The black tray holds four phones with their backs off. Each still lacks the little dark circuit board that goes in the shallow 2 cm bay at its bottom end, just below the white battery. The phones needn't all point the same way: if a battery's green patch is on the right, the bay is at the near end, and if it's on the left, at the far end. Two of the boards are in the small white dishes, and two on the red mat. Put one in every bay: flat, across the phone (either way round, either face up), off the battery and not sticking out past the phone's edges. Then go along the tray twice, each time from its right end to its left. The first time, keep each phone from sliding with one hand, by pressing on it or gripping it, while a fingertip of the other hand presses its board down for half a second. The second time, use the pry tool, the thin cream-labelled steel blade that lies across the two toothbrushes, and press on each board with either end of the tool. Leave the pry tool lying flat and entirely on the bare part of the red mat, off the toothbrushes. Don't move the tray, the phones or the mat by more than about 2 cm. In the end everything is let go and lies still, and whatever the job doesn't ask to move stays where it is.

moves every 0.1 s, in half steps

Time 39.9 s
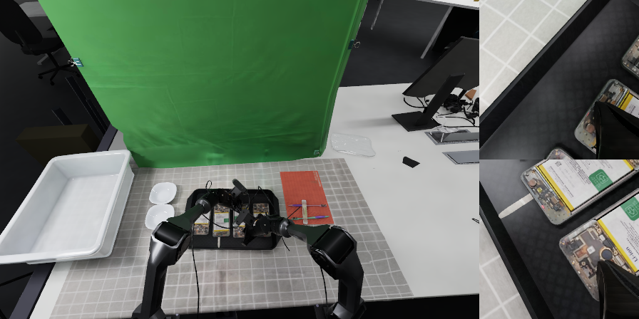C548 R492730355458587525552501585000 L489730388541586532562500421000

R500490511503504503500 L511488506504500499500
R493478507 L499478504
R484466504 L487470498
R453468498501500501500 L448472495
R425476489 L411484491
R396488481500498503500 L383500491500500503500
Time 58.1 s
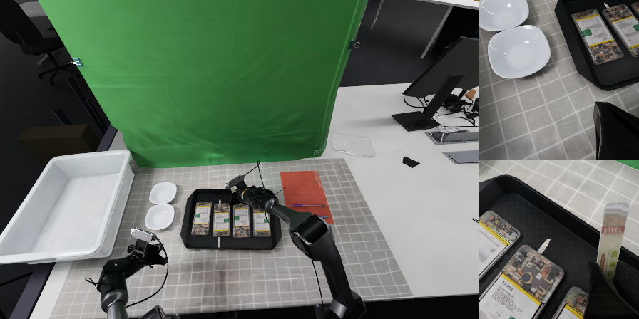C548 R482720396460575553580500560018 L416703331521575563595500468000

R500496500
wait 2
R494508497499498499490
R490518493
R499546482490498493490
R510572470482498487490
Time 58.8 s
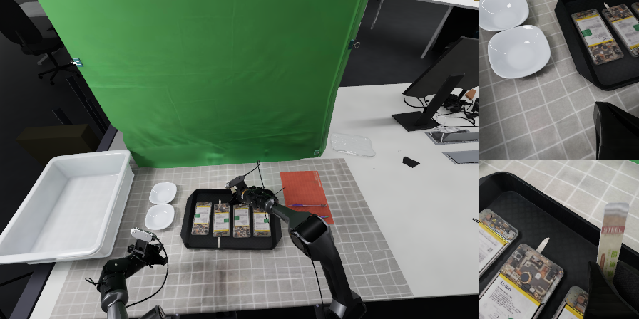C548 R482721396461576552581501559018 L416703331521575563595500468000

R515570469482498487490
R518572466480498486490
R516570468480498486490
R518572466480498486490
R518574466480498486490
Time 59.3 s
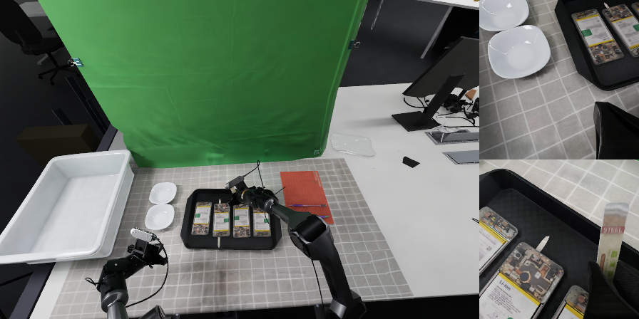C548 R482722396461576552580501559018 L416703331521575563595500468000

R519576465480500486490
R515564469483500488490
R512554475487498490490
R500522489496498496490
R490488504506498503490
R487478493
R482468481
R461470448500490500490
R443474421501480499490
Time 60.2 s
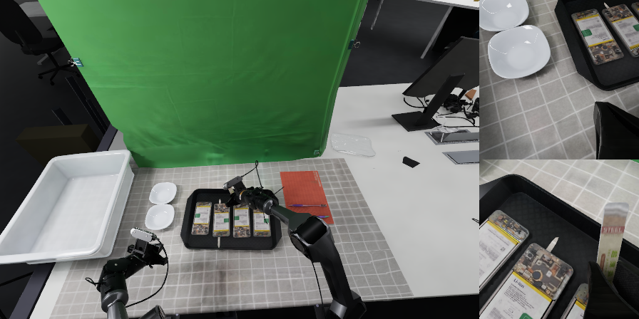C548 R480719393460576551581502559018 L416703331521575563595500468000

R424486387501468496490
R415498366500460494490
R413498361501460496490
R415496366503462500490
R434500400503474503490
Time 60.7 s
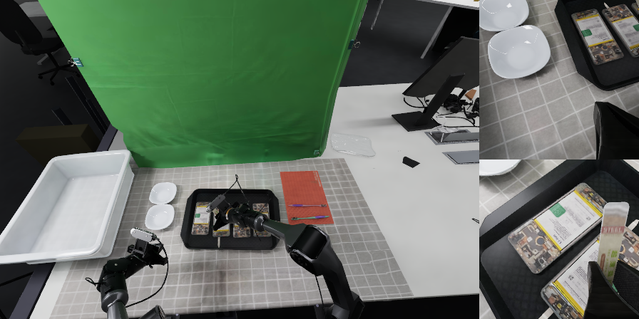C548 R463719366451578538563501578018 L416703331521575563595500468000

R452508427503484503490
R474506461504492501490
R488500484
R496498496
hold
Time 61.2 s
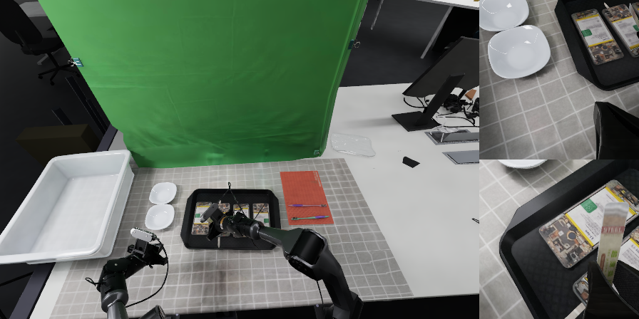C548 R458720359449578536559501581018 L416703331521575563595500468000

hold
hold
hold
R500496500
R499496499
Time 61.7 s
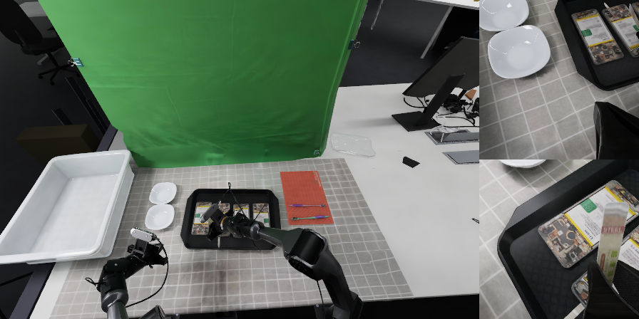C548 R458720359449577537559500581018 L416703331521575563595500468000

R499496499
R499496499
hold
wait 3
R500510500
R499522501497500497490
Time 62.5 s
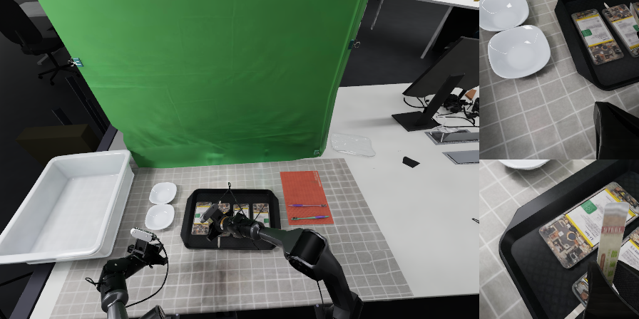C548 R458720359448577537559500581018 L416703331521575563595500468000

R510544493493500490490
R523566483488500481490
R524568482486500480490
R526562481488500481490
R527564482486500483490
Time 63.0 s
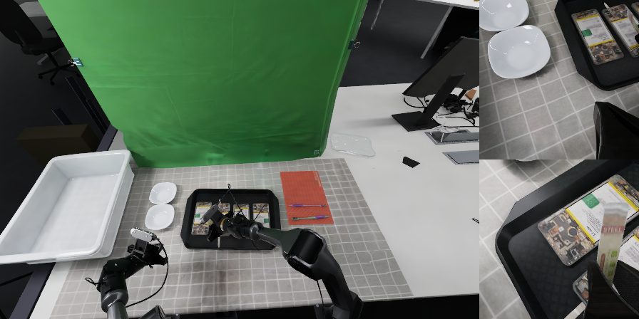C548 R459722359450578537558500581018 L416703331521575563595500468000

R527564482486500483490
R529566481485500481490
R530568479485500481490
R523558483488502484490
R519548488490502487490
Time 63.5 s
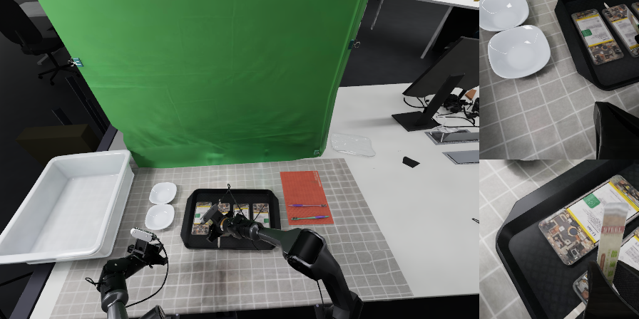C548 R459722359450578536558499581018 L416703331521575563595500468000

R506518497496502496490
R491490506501500504490
R491472511501500504490
R490454515
R477454545504504507490
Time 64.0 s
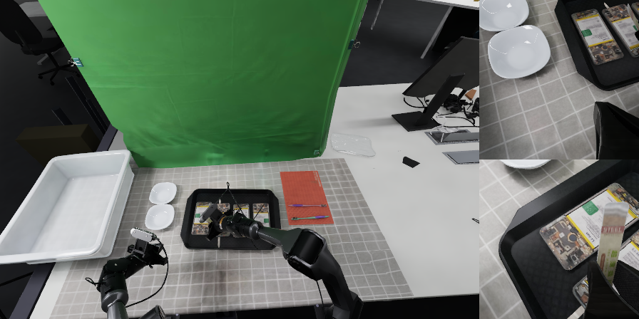C548 R457718360448577537558499582018 L416703331521575563595500468000

R463464571507508510490
R450480609512512516490
R445500633515516519490
R442508642515516521490
R441506646515514521490
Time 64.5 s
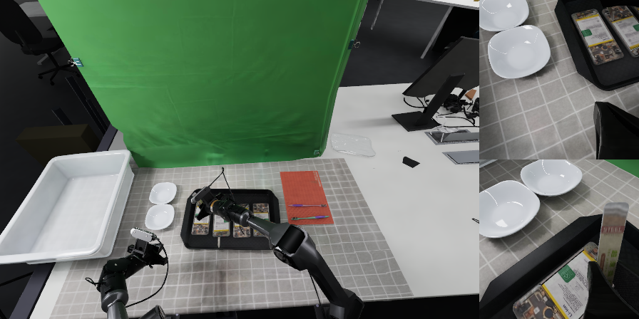C548 R444714383442564549564500577018 L416703331521575563595500468000

R451512617512510516490
R466522586506506509490
R485526545
R498524518
R506518506
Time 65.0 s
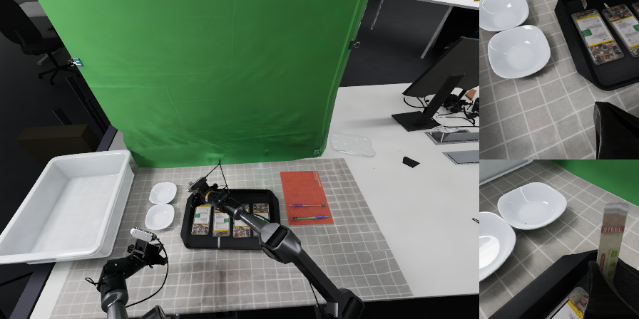C548 R437716396439558554567499575018 L416703331521575563595500468000

R504512504
R504510504
R504510504
R506510503
R506508503
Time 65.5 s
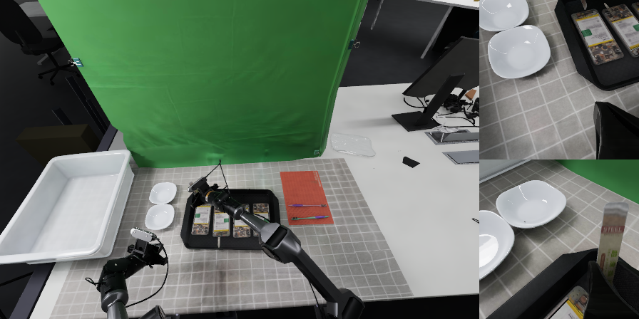C548 R438716397440559554567500574018 L416703331521575563595500468000

R503504503
hold
hold
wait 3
R496508496
R492520491499498499490
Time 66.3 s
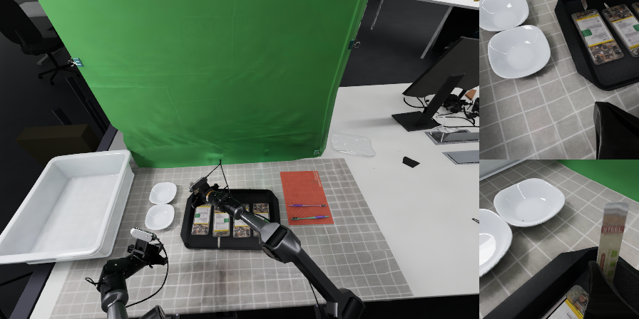C548 R438717397440559554567500574018 L416703331521575563595500468000

R502562482489500488490
R515600475481500480490
R520596475482500478490
R523604472481500477490
R523604472479500478490
R525606471479500478490
R525608471479500476490
R526612469479500476490
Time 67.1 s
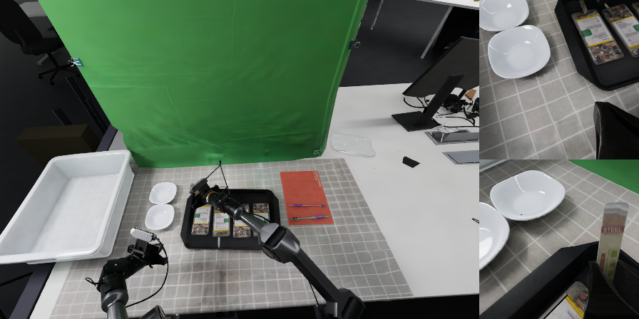C548 R438720397441561553567500574018 L416703331521575563595500468000

R522596474482500478490
R515580478485500484490
R503530489496500496490
R489482500506500506490
R513474499
R537462501503498500490
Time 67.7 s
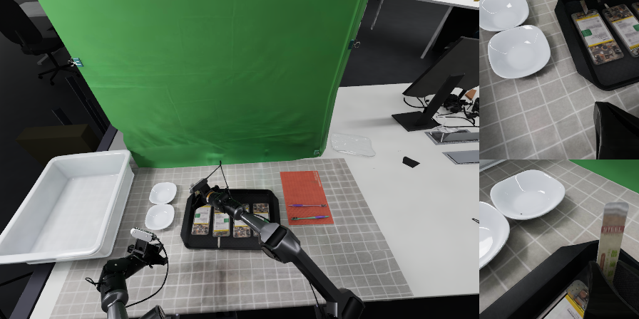C548 R439720396441562552567500575018 L416703331521575563595500468000

R579450504500494492490
R613438513500492483490
R641452519500490475490
R655478517496486467490
R658504508492482460490
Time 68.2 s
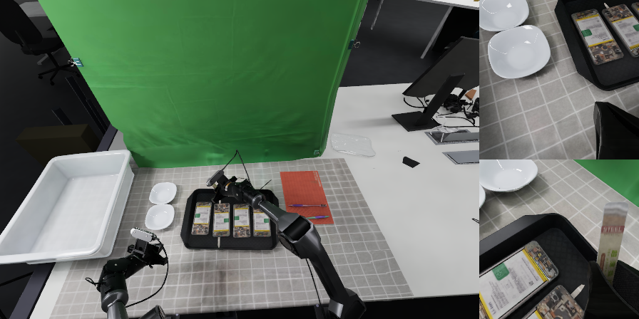C548 R464712399448571548561491579018 L416703331521575563595500468000

R658516503489478455490
R658518500488476453490
R658516500487474452490
R663518499484472452490
R667520497482470450490
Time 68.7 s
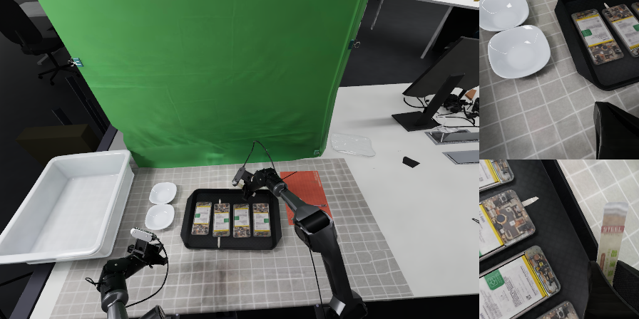C548 R494715400464587534545484588018 L416703331521575563595500468000

R668516499482468450490
R670514500481466452490
R673518497481466454490
R675526495477468456490
R678526495481472460490
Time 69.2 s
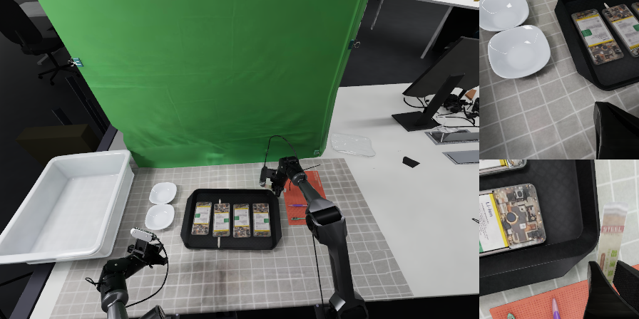C548 R532718401489598516516486598018 L416703331521575563595500468000

R678522495484474463490
R673530495486476469490
R667542494485480473490
R627562494482486481490
R588576490480492488490
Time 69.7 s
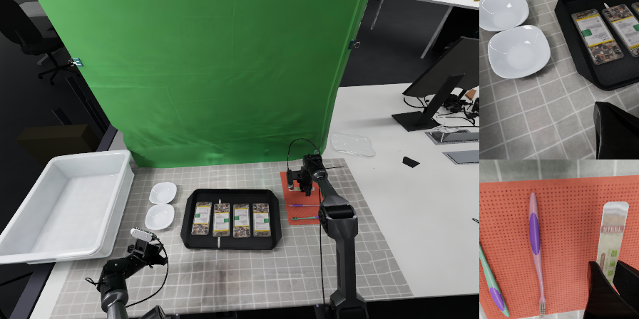C548 R562723403503600509502491600018 L416703331521575563595500468000

R544562491485496493490
R520542492490496496490
R506518494494498497490
R503508497
R503504497
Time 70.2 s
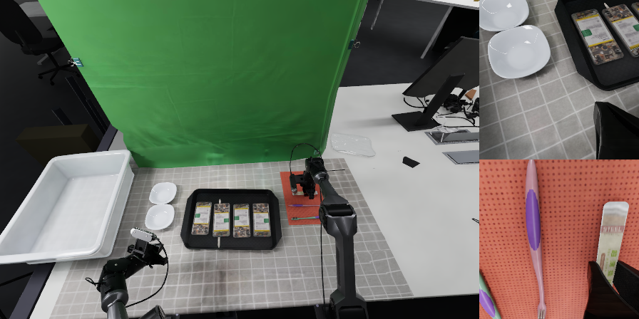C548 R567731402505600503500497600018 L416703331521575563595500468000

R501504496
R503504494
R502506493
R502504493
R500504494
R500504494
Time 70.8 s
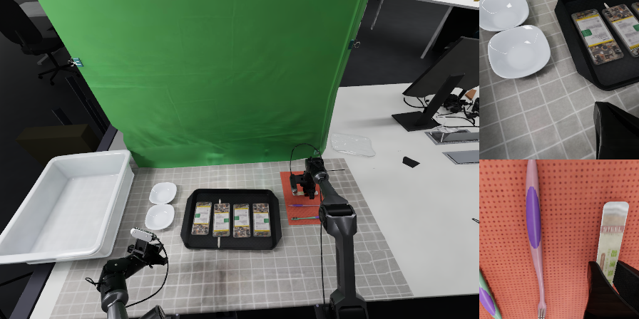C548 R568731402506600503500497600018 L416703331521575563595500468000

R499504496
hold
hold
hold
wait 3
R501498501500500500540 L500500500500500500540
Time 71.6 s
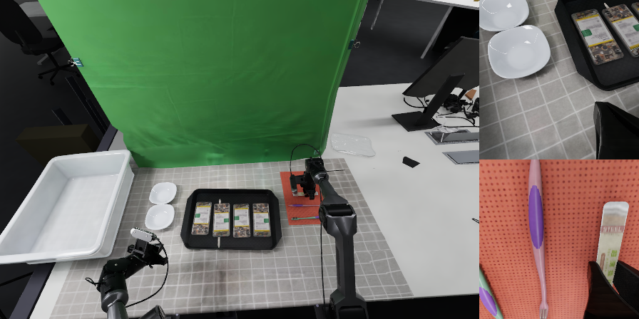C548 R568731401506600502500498600022 L416703331521575563595500468005

R501500501500500500540 L500500500500500500540
R499498501500500500533 L500500500500500500540
R499498501500500500513 L500500500500500500529
L500500500500500500515
L500500500500500500505
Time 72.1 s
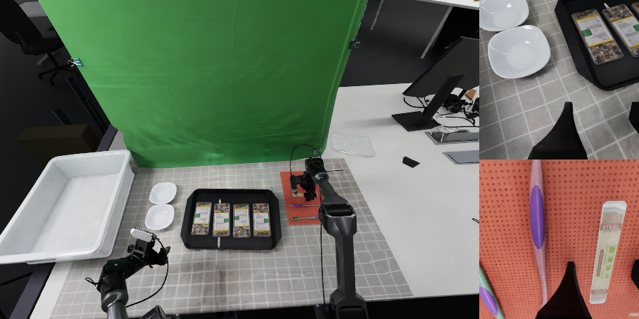C548 R568732401506600501500499600059 L416703331521575563595500468059

hold
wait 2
R500490500503500500500
R500478500
R496456493507504507500
R492432489510508516500
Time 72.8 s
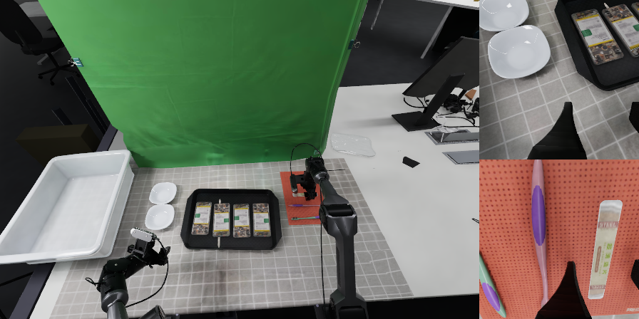C548 R568730401506600502500498600059 L416703331521575563595500468060

R476422473508516534500
R470426460506526550500
R459432440503534567500
R448436428503538578500
R450444440506532567500
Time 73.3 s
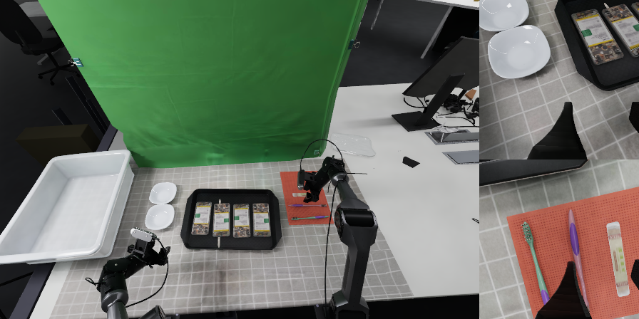C548 R561715389469595505521502598059 L416703331521575563595500468060

R458452457506524550500
R473468481507514527500
R487480496507508513500
R496488504507504504500
R500490506506504503500
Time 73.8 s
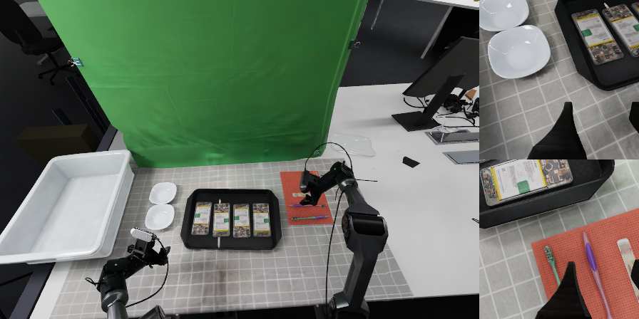C548 R556711384456589508528505596059 L416703331521575563595500468060

R501490504506502503500
R501490504506502503500
R501492504
R500496503
hold
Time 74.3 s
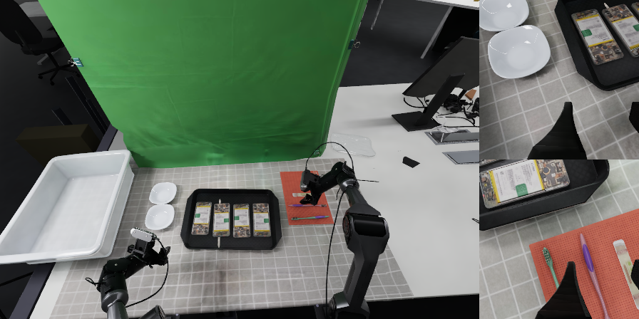C548 R556710385455589511528503596059 L416703331521575563595500468060

hold
hold
hold
hold
hold
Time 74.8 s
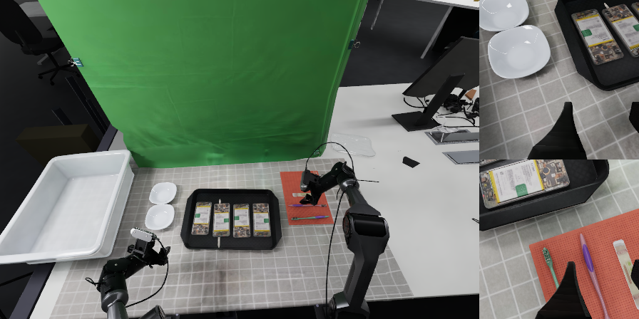C548 R556710385455589511528503596059 L416703331521575563595500468060

hold
hold
hold
hold
hold
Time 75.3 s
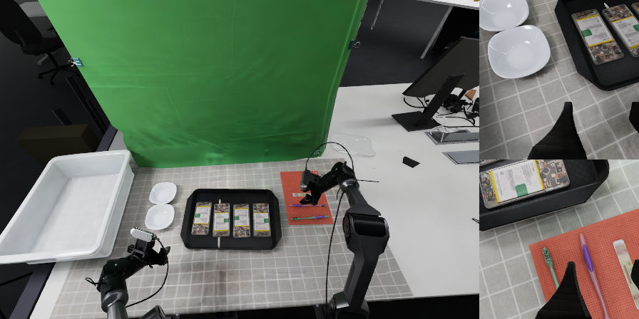C548 R556710385455589511528503596059 L416703331521575563595500468060

hold
hold
hold
hold
hold
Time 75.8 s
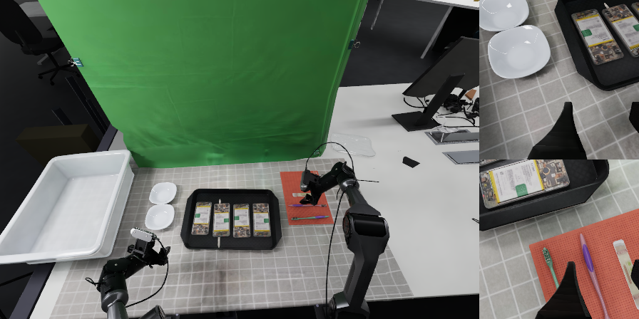C548 R556710385455589511528503596059 L416703331521575563595500468060

done
